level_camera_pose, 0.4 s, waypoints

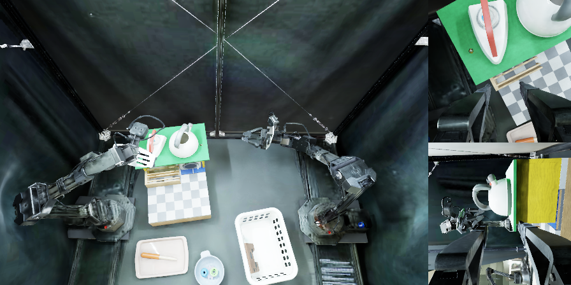R 135 999 523, -99 -1 15, -1 100 0, 36. L -259 911 386, 12 91 40, 96 0 -29, 35. Camera 1244, 0 90 44, 100 0 0
R534750381401499515499600500036 L435728347512591540596500471035

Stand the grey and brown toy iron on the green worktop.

done
